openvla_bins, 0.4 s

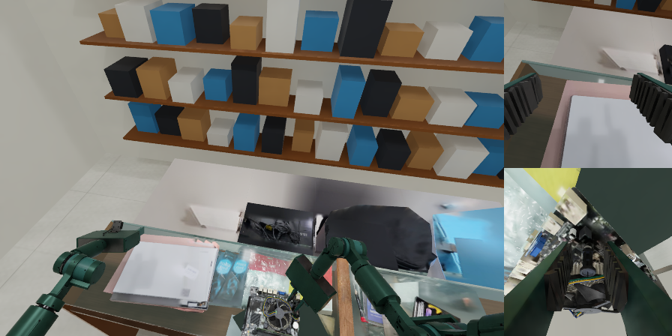R 147 468 833, -32 82 48, 56 57 -60, 28. L -449 232 884, 3 0 100, 100 -1 -3, 80. Base. Camera 948, 0 -73 -69

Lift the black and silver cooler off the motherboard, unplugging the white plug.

128 128 128 128 128 128 0 128 128 128 128 128 128 255 128 128 128
